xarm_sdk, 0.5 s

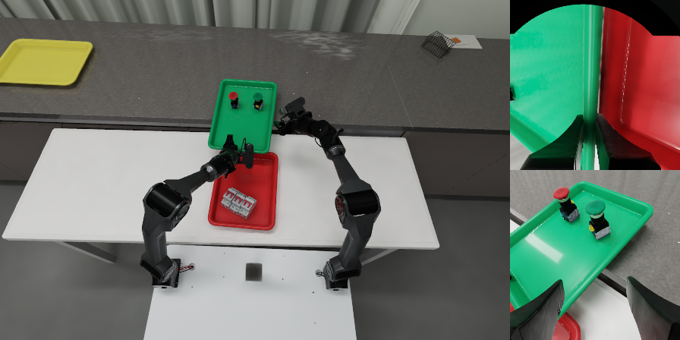R 515 -111 215, 66 50 -56, 61 -80 1, 62. L 453 84 97, 73 -9 -68, -68 4 -73, 13. Camera -140 9 1001, 48 -1 -87, 1 -100 2
right.set_servo_cartesian([515.2, -110.6, 214.8, 179.4, -56.1, 37.8])
right.set_gripper_position(532)
left.set_servo_cartesian([453.1, 83.9, 97.4, -133.0, -1.6, -95.5])
left.set_gripper_position(109)

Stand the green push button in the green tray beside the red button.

right.set_servo_cartesian([515.2, -110.6, 214.8, 179.5, -56.1, 37.8])
right.set_gripper_position(528)
left.set_servo_cartesian([453.1, 82.3, 99.3, -133.0, -1.4, -95.6])
left.set_gripper_position(0)
